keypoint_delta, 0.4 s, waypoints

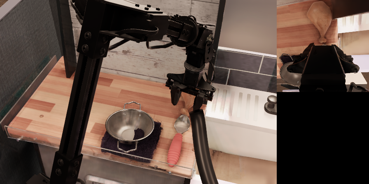R 100 509 546, -6 100 3, 91 6 -40, 35. Camera 560, 0 66 75, 100 0 0

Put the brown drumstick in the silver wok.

R502503522514504493505498495
